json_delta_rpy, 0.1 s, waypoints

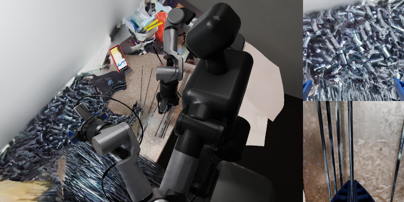R 206 -53 40, 0 1 -100, 100 8 0, 4. L 440 322 250, 80 -21 -57, -26 -97 -1, 102. Camera -35 625 1031, 27 -55 -79, -89 -45 0

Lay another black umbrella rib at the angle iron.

{"right": {"position": {"x": -4.8, "y": -9.8, "z": -16.1}, "rotation": {"roll": 0.0, "pitch": 0.4, "yaw": -1.3}, "grip": 0.00}}
